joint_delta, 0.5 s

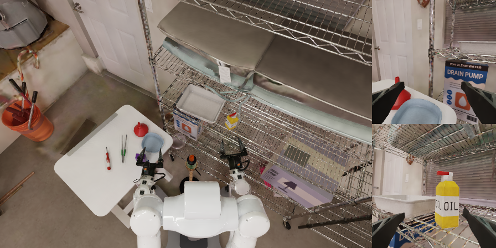R joints -124 -93 98 -129 2 -11 17, 402 -185 214, 95 16 26, 16 -99 4, 88. L joints 135 -91 -104 -133 -11 1 -16, 365 245 155, 100 -9 -3, -9 -100 2, 88. Camera -100 42 1297, 49 1 -87, 1 -100 -1

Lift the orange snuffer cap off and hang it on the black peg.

R502616513503574570642465
